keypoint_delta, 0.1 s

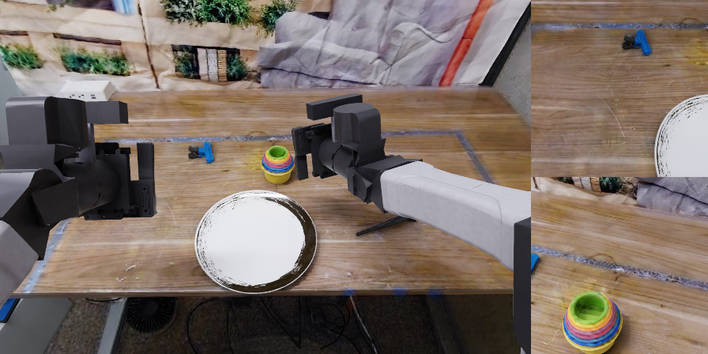R 93 481 513, -30 41 86, 94 1 33, 73. L -220 399 332, -2 64 76, 100 1 2, 74. Camera 626, -1 72 70, 100 2 0

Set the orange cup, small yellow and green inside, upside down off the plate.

R487520508496506493494505499 L500500500
